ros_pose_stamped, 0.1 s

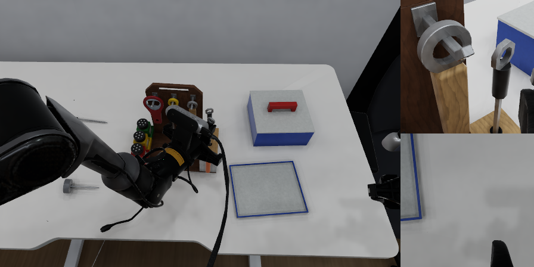R 206 -353 157, 33 0 -94, -1 -100 0, 36. L 371 -21 120, 80 -51 -32, -55 -84 -1, 10. Camera 9 -10 634, 56 1 -83, 2 -100 0
right_pose: {position: {x: 0.2058, y: -0.3526, z: 0.1575}, orientation: {x: 0.985, y: -0.006, z: 0.170, w: 0.000}}
right_gripper: {position: 0.0359}
left_pose: {position: {x: 0.3705, y: -0.0215, z: 0.1198}, orientation: {x: 0.778, y: -0.234, z: 0.560, w: 0.162}}
left_gripper: {position: 0.0099}

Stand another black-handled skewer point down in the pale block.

right_pose: {position: {x: 0.2057, y: -0.3526, z: 0.1574}, orientation: {x: 0.986, y: -0.006, z: 0.169, w: 0.000}}
right_gripper: {position: 0.0370}
left_pose: {position: {x: 0.3715, y: -0.0208, z: 0.1157}, orientation: {x: 0.778, y: -0.233, z: 0.561, w: 0.163}}
left_gripper: {position: 0.0000}
